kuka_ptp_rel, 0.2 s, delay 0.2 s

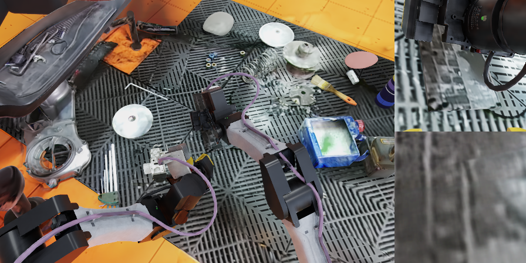R joints 28 143 109 -15 10 8, 564 -40 15, 66 15 -74, 27 -96 4, 94. L joints -55 105 49 31 -39 -51, 349 -2 114, 92 -21 -34, 1 -85 53, 39. Camera -2 -22 854, 51 3 -86, 6 -100 0

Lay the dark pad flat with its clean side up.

R: PTP_REL {A1 -0.04, A2 0.06, A3 0.19, A4 -0.18, A5 -0.02, A6 -0.01}
R: GRIP(94.2)
L: PTP_REL {A1 0.00, A2 0.00, A3 0.00, A4 -0.08, A5 0.00, A6 0.00}
L: GRIP(37.6)
